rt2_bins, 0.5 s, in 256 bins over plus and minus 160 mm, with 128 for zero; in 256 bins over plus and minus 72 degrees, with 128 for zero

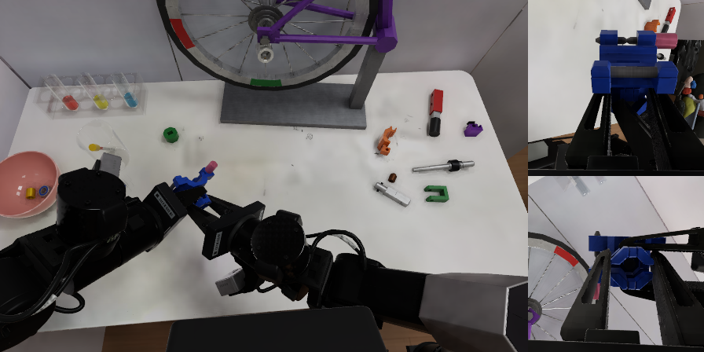R 261 81 231, 64 73 -25, -48 63 61, 30. L 268 90 237, 58 -57 -58, 19 -60 78, 30. Camera 87 -3 696, 42 -3 -91, -7 -100 0

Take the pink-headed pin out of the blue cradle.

0 126 125 131 128 128 128 151 128 129 128 128 128 128 255
